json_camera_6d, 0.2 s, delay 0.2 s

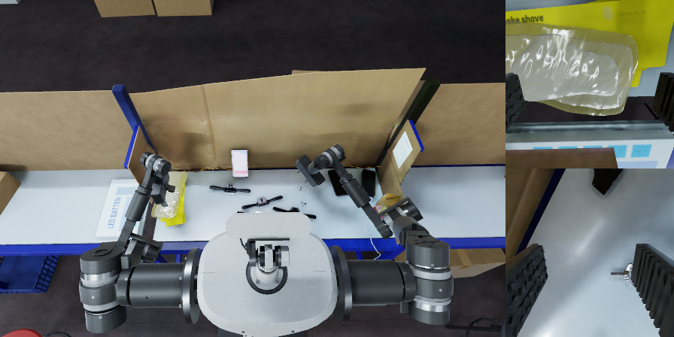R 249 37 1428, -9 23 97, 59 79 -13, 52. L -394 127 1330, 1 57 82, 0 82 -57, 80. Camera 1281, -2 -56 -83
{"right": {"position": [0.249, 0.037, 1.428], "rotation": [0.800, -0.564, 0.205, 0.593, 0.795, -0.130], "gripper": 0.052}, "left": {"position": [-0.394, 0.127, 1.330], "rotation": [1.000, -0.002, -0.007, -0.003, 0.819, -0.574], "gripper": 0.080}}

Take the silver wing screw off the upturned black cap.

{"right": {"position": [0.331, 0.009, 1.455], "rotation": [0.985, -0.150, 0.079, 0.161, 0.974, -0.158], "gripper": 0.050}, "left": {"position": [-0.394, 0.127, 1.330], "rotation": [1.000, -0.002, -0.008, -0.003, 0.819, -0.573], "gripper": 0.080}}
